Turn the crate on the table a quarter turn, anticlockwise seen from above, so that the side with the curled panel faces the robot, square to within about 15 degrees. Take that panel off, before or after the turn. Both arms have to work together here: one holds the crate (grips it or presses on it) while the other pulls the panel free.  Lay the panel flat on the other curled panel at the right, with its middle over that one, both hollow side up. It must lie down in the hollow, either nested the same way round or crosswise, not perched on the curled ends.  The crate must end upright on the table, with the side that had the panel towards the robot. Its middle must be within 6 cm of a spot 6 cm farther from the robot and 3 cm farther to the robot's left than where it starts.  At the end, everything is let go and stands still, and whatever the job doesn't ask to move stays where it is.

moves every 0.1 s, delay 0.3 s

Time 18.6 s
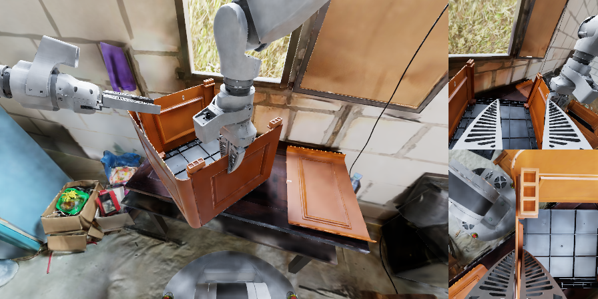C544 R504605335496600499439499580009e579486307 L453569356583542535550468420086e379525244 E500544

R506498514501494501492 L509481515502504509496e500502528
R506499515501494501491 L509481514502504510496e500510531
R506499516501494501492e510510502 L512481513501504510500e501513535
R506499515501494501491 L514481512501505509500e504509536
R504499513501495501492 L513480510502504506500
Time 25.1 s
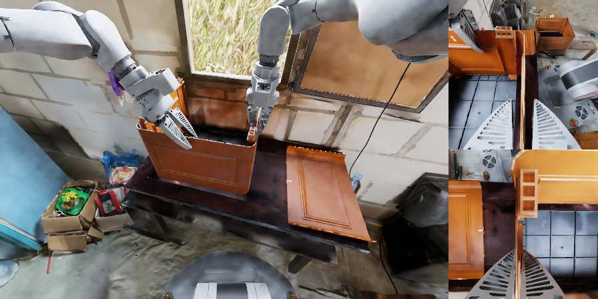C544 R530611382498600496404499527008e568515319 L473598362556582490482500402040e399502294 E500544

R498500500 L502497503
R497500500 L502498501
R497500499 L502498501
R497500499 L501498501
R498499499 L501498501
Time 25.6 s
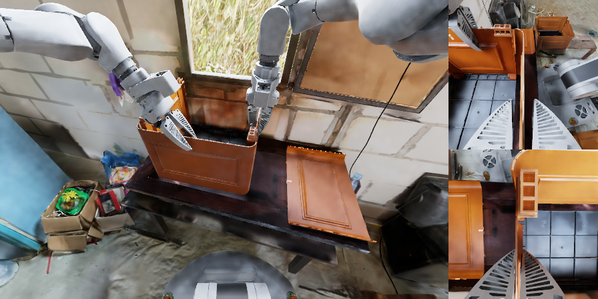C544 R530611382498600496404499527008e568515319 L473599361555583490482500402040e400501294 E500544

L501498500
L501498500
L502498500
L502498500
L502498500
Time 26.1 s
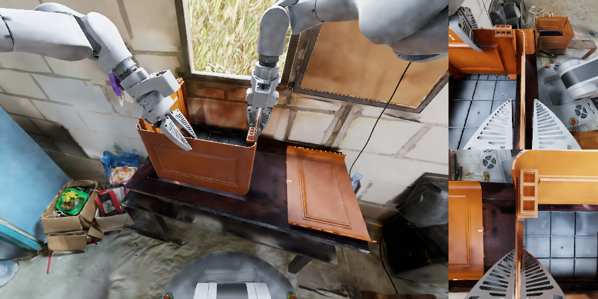C544 R530611382498600496404499527008e568515319 L472599361556583490482500402040e400501295 E500544

L502498500
L503501501500501498485
L504504501500501498485
L501505500500500499471
L501502500500500499478
L500501500500500500495
L500501500500500500494
L500501500500500500494
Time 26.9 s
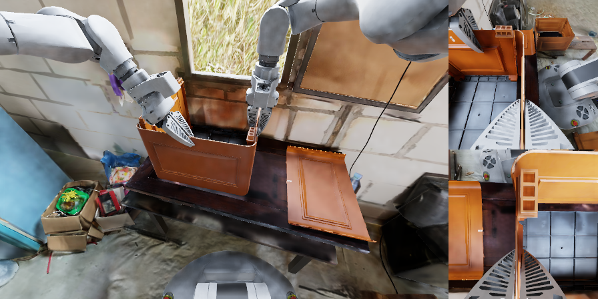C544 R530611382498600496404499527008e569515319 L473600362557582490481501402006e400502295 E500544

L499501495
L497501490
L497500487
L496499488
L496499488e497492492
R501500502 L496496486e497491491
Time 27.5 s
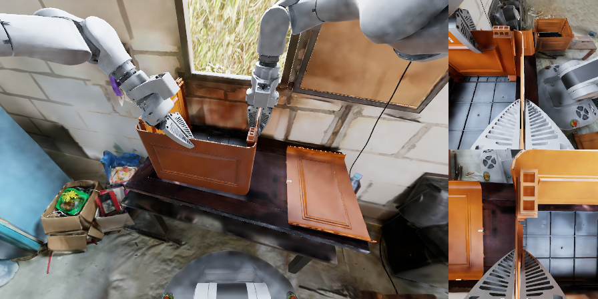C544 R530611381498600496404499527009e569515319 L473600360557581490481501402007e399501293 E500544

R501500502 L497490489
L497490488
R502501500 L497491487
R502502500 L497490487
R502502499 L496491489
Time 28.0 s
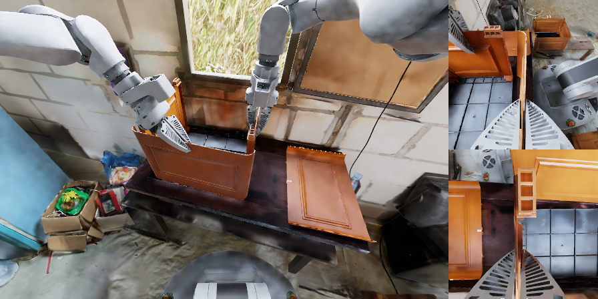C544 R529610382497600496404498527009e569515319 L471598354557582490481501402007e396499289 E500544

R500502498 L497495493
R500502497 L498498497
R500501498e500496499 L499500499e502495500
R500501498 Le503495501
R500501497 L501496502
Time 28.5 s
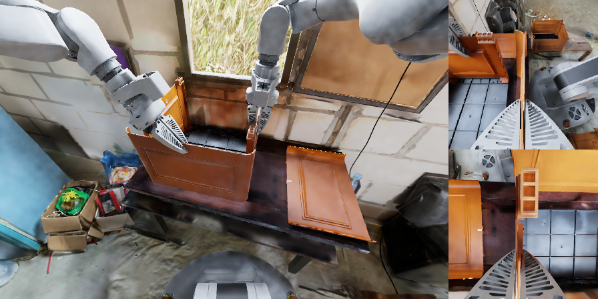C544 R529610382497600497404498527008e568515319 L471595349557581490481501402007e393498284 E500544

R499501497 L501498502
R499501498
R500501498
R500501498
R500501498
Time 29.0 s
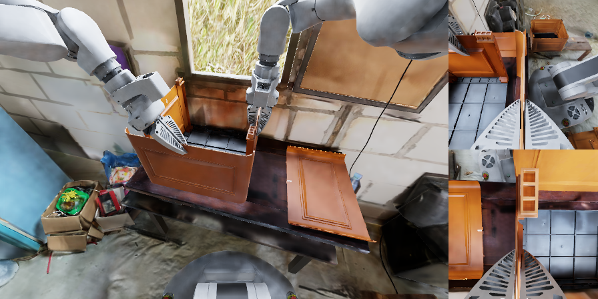C544 R529610382497600497404498528009e568514319 L470595349557582490481500402007e393497284 E500544

R500501498
R500501498
R500501498
R500501498 L505497498
R500501498 L511495496
L513494495499500501494
L513493496
L513493497
L513493496499500501494
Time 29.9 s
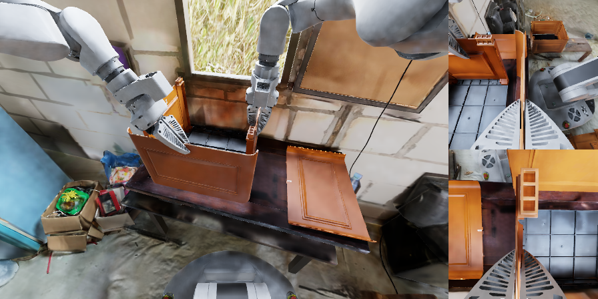C544 R529610382497600497404498527009e568514319 L474594348557581489481500402007e394496285 E500544

L513493496
L511494497
L512495496e508489503
L513495496499500501494e509489503
L514492497
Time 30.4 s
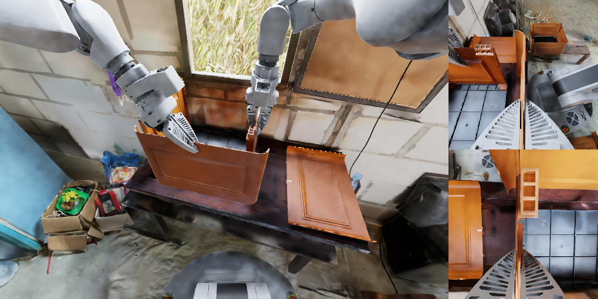C544 R529610382497600497404498527009e568514319 L480591347557582488481498402007e397493286 E500544

L513495496
L513496495
L513495495
L513495495499500501494
L511496496
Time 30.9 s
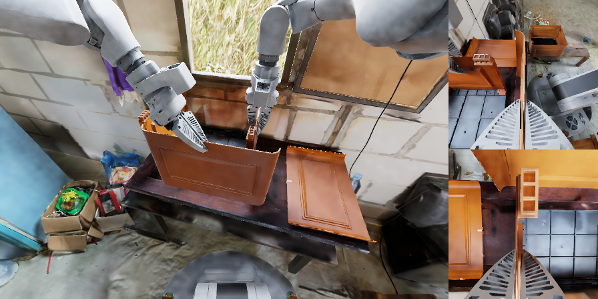C544 R529610382497600497404498527009e568514319 L487589345556582487482497402007e400490288 E500544

L511498497
L512498496
L513498494
L513499494
L513499494
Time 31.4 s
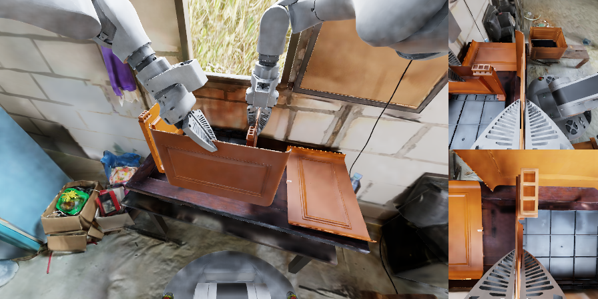C544 R529611382497600496404499527008e568514319 L494587343556582487482497402007e403488290 E500544

L513499494
L513499494
L511500495
L511501495
L512501494
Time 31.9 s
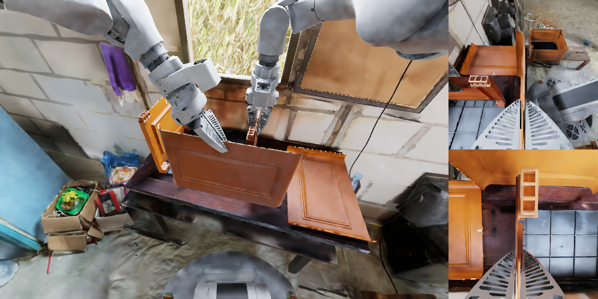C544 R529611382498600496404499527008e568514319 L501586341556582487482497402007e406486291 E500544

L513501494
L513501494
L513501494
L513501493
L513501494
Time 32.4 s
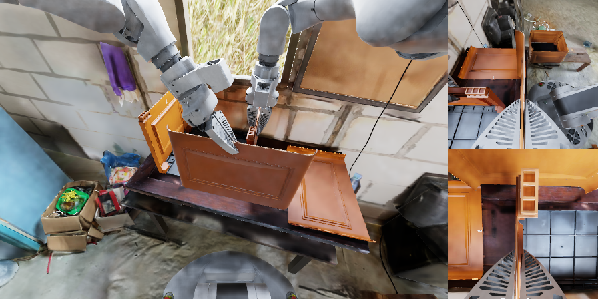C544 R529611382498600496404499527008e568514319 L507586340556582487482497402007e409485293 E500544

L511501494e505504506
L511501494e505505507
L511504494
L513503494
L513502494
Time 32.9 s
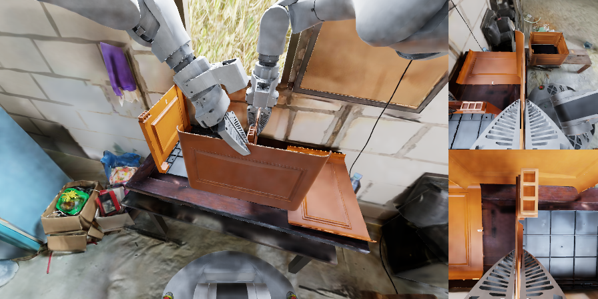C544 R529611382497600496404499527008e568514319 L514585338556582487482497402007e412484295 E500544

L512501494
L512501494
L513501494
L512502495e507504507
L511502495e507505507
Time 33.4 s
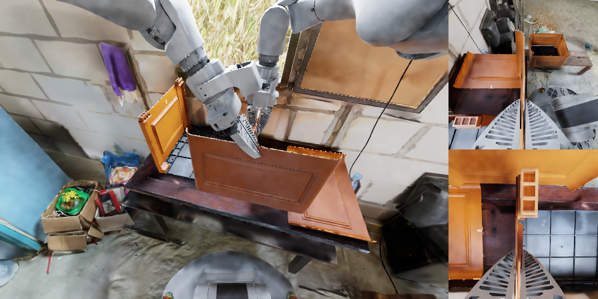C544 R529611382498600496404499527008e568514319 L522586336556582487482497402007e416484298 E500544

L510504495
L512502495
L513501496
L513501496
L512501496
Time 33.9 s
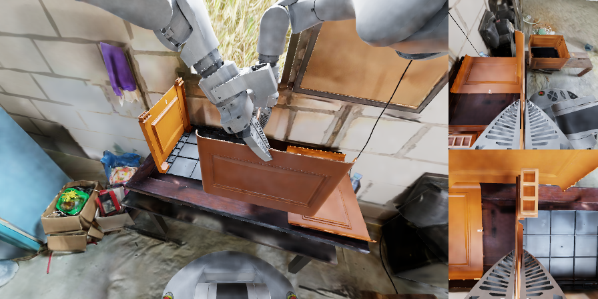C544 R529611382497600496404499527008e568514319 L528586334556582486481496402007e419485300 E500544

L512501496
L511501496e508505506
L511501496e508505506
L511503496
L513501496
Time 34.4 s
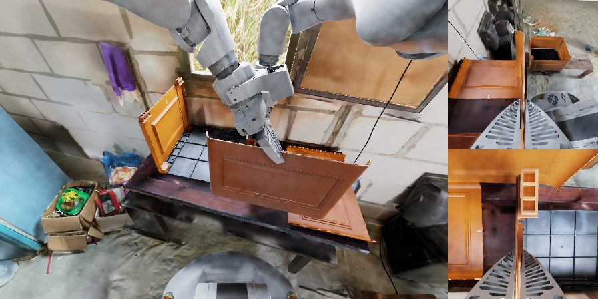C544 R529611382497600496404499527008e568514319 L536585332556582487481497402007e425484303 E500544

L513501496
L512501496
L512501496
L513501496
L511501496e509506506
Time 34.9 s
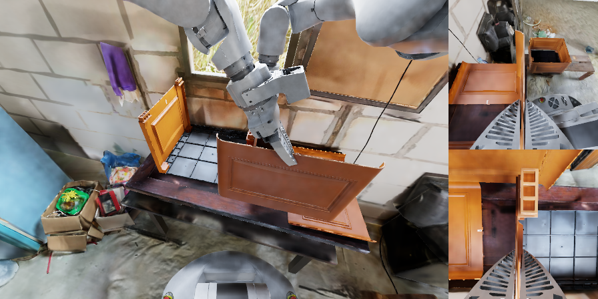C544 R529611382497600496404499527008e568514319 L542586330556582486481496402007e429485305 E500544

L511501496e508506506
L511503497
L512502496501500501494
L513501496
L513501496501500500494
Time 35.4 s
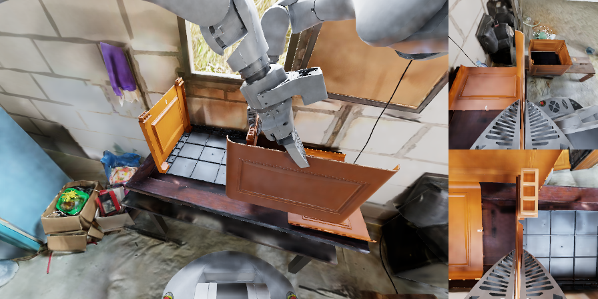C544 R529611382497600496404499527008e568514319 L549586328556582486481496402007e433486307 E500544

L513501496
L512501496502500501494
L511500496
L511500496502500500494e506506504
L512501498503500500494e505508504
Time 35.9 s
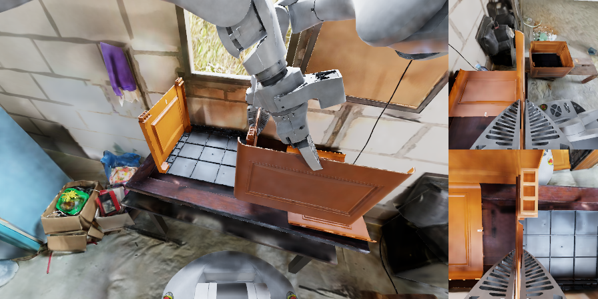C544 R529611382497600496404499527008e568514319 L557586326556582488482499402007e439487308 E500544

L511505496503500500494
L512504496503501500494
L512503494503501500494
L513502496503500500494
L511501496
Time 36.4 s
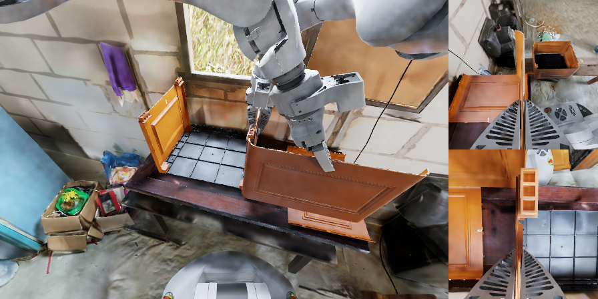C544 R529611382497600496404499527008e568514319 L564586325557582492481503402007e443488310 E500544

L511503497504500500494
L512504499507500499494
L512505495507501499494e505507503
L512505494506501499494e506508504
L509507496505500499494
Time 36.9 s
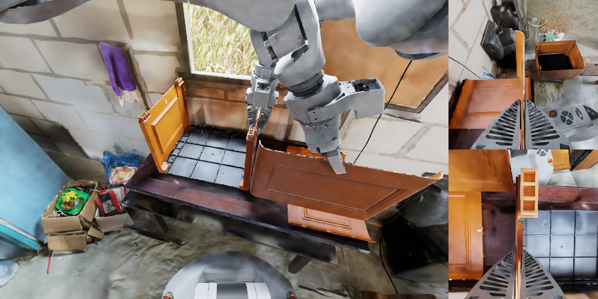C544 R529611382497600496404499527008e568514319 L571587324558581498482511402007e448489310 E500544

L509508498508501499494
L510509499510501498494
L511510499510501498494
L509508498508501498494
L509508499509501498494
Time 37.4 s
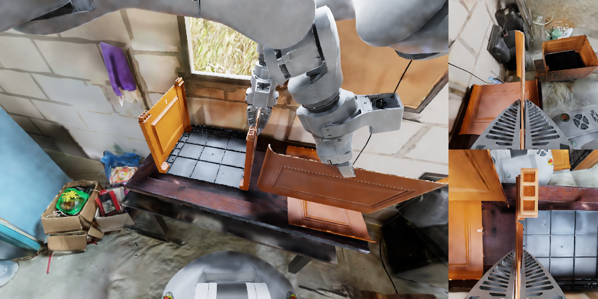C544 R529611382497600496404499527008e568514319 L576589323561579507483522404007e451491311 E500544

L510509500510501498494
L511509499511501497494
L509507498508501498494e507513504
L508507498508501498494e508515505
L508510501511500498494
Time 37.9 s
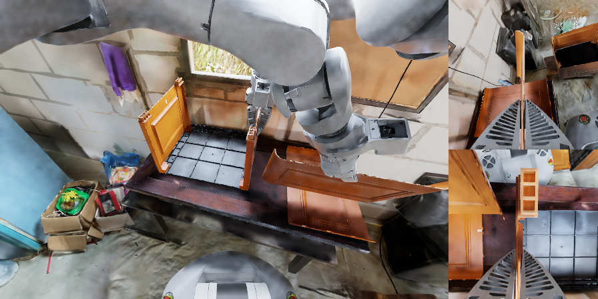C544 R529611382497600496404499527008e568514319 L581593324563575521484539409007e455494312 E500544

L509512499511501498494
L507509498508502499494
L506508500508501498494
L508509503510500497494
L509511500510501498494
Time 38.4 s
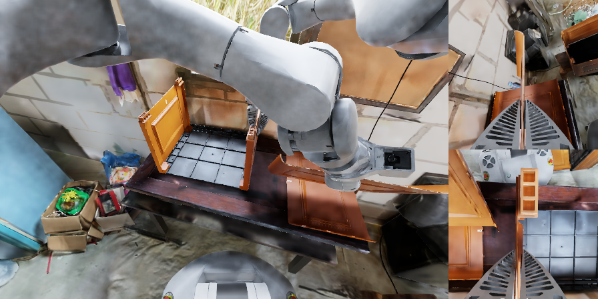C544 R529611382497600496404499527008e568514319 L585598324566568532486554417007e461501314 E500544

L508510499509501498494
L506511502509501498494e511519501
L505512504508501499494
L504513505508500499494
L505511506509500498494
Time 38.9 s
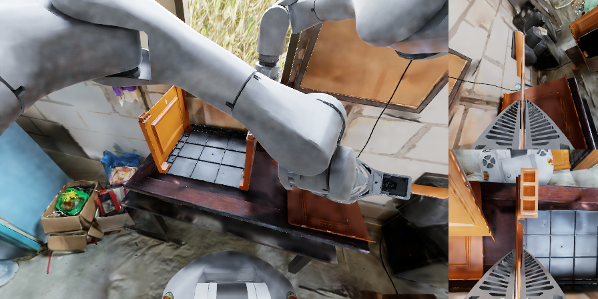C544 R529611382497600496404499527008e568514319 L589603326569558543488568427007e468508315 E500544

L505511505508500498494
L504511505507500498494
L504510506507501498494e503525501
L504510506506501498494e501527502
L500515507506500499494
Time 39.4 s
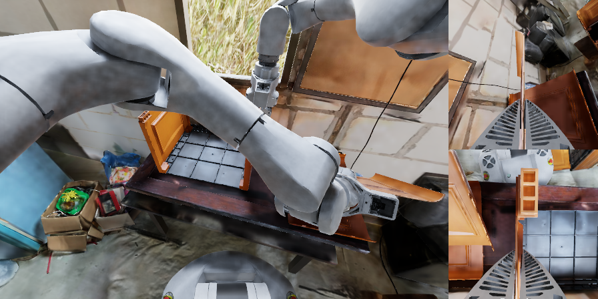C544 R529611382497600496404499527008e568514319 L591610328570550550490577437007e473517315 E500544

L501513507506499499494
L503510506506500499494
L503506504505500499494e498524500
L503506505505500498494e495529500
L499514506505500499494
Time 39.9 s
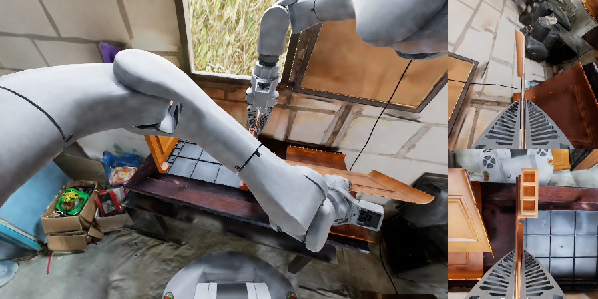C544 R529611382497600496404499527008e568514319 L592616331572544554492583444007e475527314 E500544

L499516506506500500494
L503510506506500498494e500526496
L504509505506500498494e497530495
L499516507505499499494
L499512505504499500494
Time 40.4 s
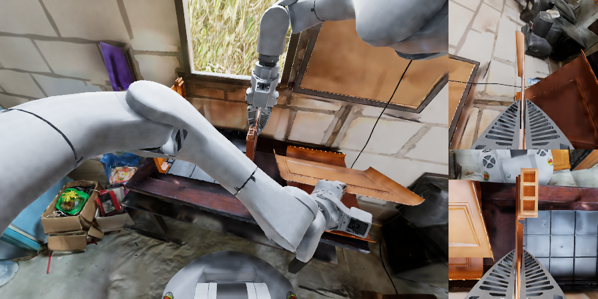C544 R529611382497600496404499527008e568514319 L593621333573536558494588453007e476538313 E500544

L502507503504500499494
L503508504505501498494e496525494
L503510504505500498494e494529493
L498516505504499499494
L499513504504500500494
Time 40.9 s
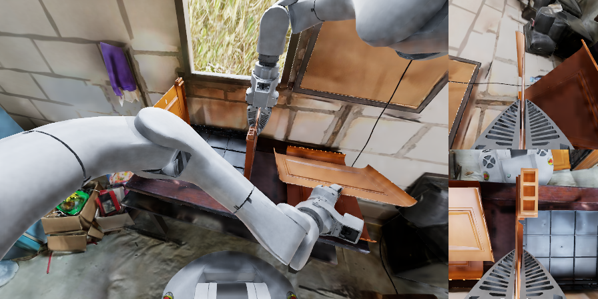C544 R529611382497600496404499527008e568514319 L593627335574530560495592460007e476548311 E500544

L502505503504500499494
L503503501504500498494e495519493
L502504500503500498494e493521493
L496511502
L498508503502499500494
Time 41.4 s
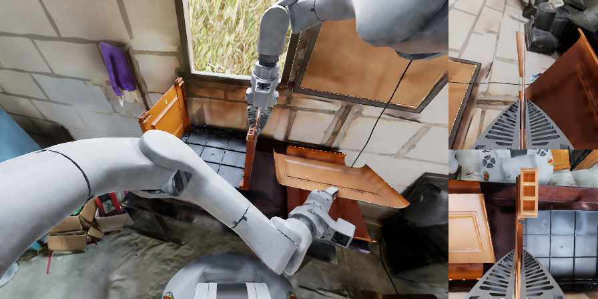C544 R529611382497600496404499527008e568514319 L595632337575523562498595468007e476558308 E500544

L500505501503500500494
L502502500503501499494
L502501501e495513494
L502500501e493514494
L497506500501499500494
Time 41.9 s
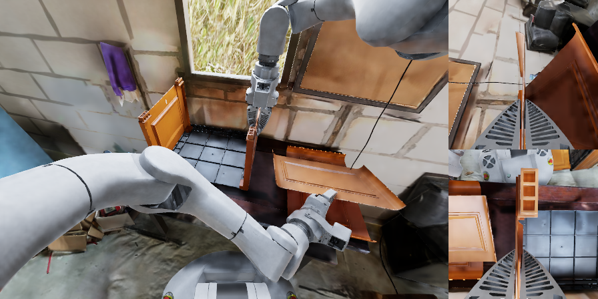C544 R529611382497600496404499527008e568514319 L593637338574522563498595470007e475564305 E500544

L498504501
L499501502
L500500501
L500501500502500500494
L500502499e497509495
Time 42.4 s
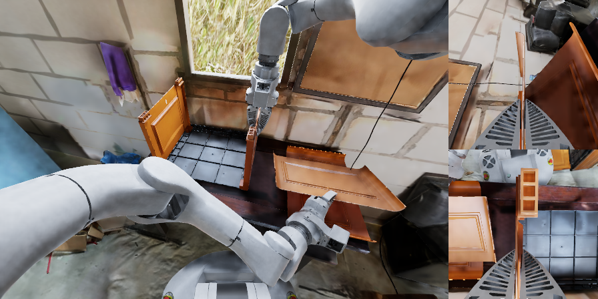C544 R529611382497600496404499527008e568514319 L594639337574520564499596471007e473568303 E500544

L501502500e496510495
L498504501501500500494
L499503501
L499503500502500500494
L500502500
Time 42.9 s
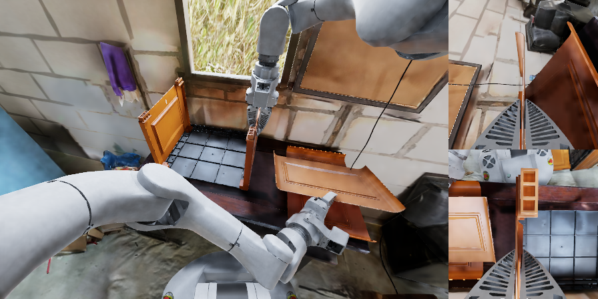C544 R529611382497600496404499527008e568514319 L594640337575519564499596473007e473571302 E500544

L501501500
hold
hold
hold
hold
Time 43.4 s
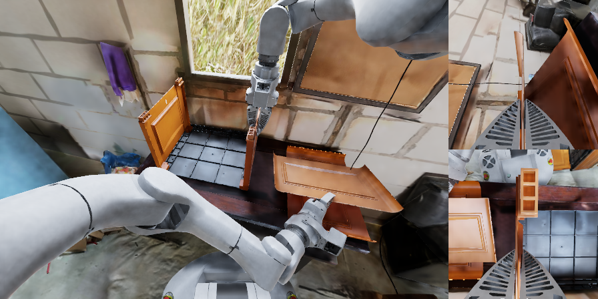C544 R529611382497600496404499527008e568514319 L593641337574518564499596474007e473572301 E500544

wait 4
R500500500500500500514 L499503498496500501514
R500500500500500500507 L499506497492500502500
R500499500500500500522 L498508497490500503507
R500499500500500500515 L498507498490500502500
R501500499500500500514 L498507497490500502505
R501500499500500500507 L498508497490500503508
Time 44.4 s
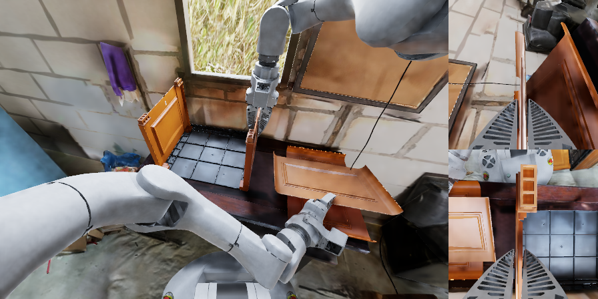C544 R529611382497600496404498527019e568514319 L594643336574524563497594467018e472571302 E500544

R503499500500500499506 L499507497490500503511
R505498501e504503500 L499506497490500502508
R503495499 L498505496490500502505
R506494497 L498505495490500503500
R505488497501500498505 L499504495491500503500
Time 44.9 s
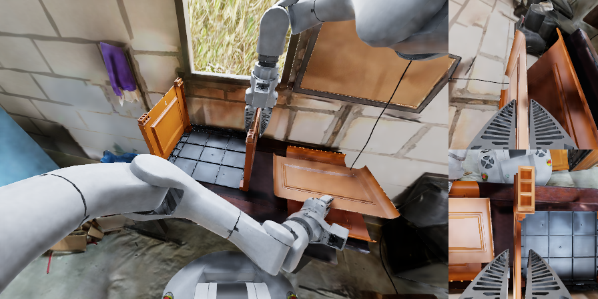C544 R527610382496600497404497527037e568513319 L593647335573539557493586450028e469566306 E500544

R503486497501500499505 L499504495491500502500
R503485497e506485496 L498503494491500502500
R503485497 L497502492491500502500
R505485496501501498505 L497499490493500502500
R504484496501500498505 L496497488495500501500
